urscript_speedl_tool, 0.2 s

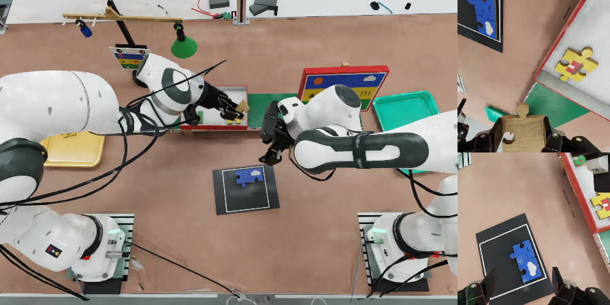R 89 849 295, -47 88 -6, 24 20 95, 70. L 6 837 437, 71 70 -4, -30 36 88, 51. Camera 1042, -3 95 32, 100 3 0

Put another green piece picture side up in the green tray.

speedl(in_tool([0.009, 0.027, -0.042, 0.24, 0.54, 0.40]), a=5) # right
rq_move(53) # right
speedl(in_tool([0.022, -0.086, -0.001, 0.33, -0.46, -0.41]), a=5) # left
rq_move(226) # left
